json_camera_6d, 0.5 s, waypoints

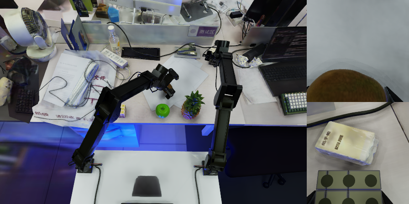R 398 -286 1131, 18 -24 95, 96 25 -12, 63. L 83 -81 1038, 44 12 89, 57 73 -38, 73. Camera 911, 2 -46 -89
{"right": {"position": [0.398, -0.286, 1.131], "rotation": [0.214, -0.937, -0.277, 0.960, 0.254, -0.115], "gripper": 0.063}, "left": {"position": [0.083, -0.081, 1.038], "rotation": [0.695, -0.671, -0.257, 0.565, 0.732, -0.381], "gripper": 0.073}}

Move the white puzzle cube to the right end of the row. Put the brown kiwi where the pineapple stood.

{"right": {"position": [0.398, -0.286, 1.131], "rotation": [0.214, -0.937, -0.277, 0.960, 0.254, -0.115], "gripper": 0.015}, "left": {"position": [0.082, -0.082, 1.038], "rotation": [0.695, -0.671, -0.258, 0.565, 0.732, -0.380], "gripper": 0.025}}
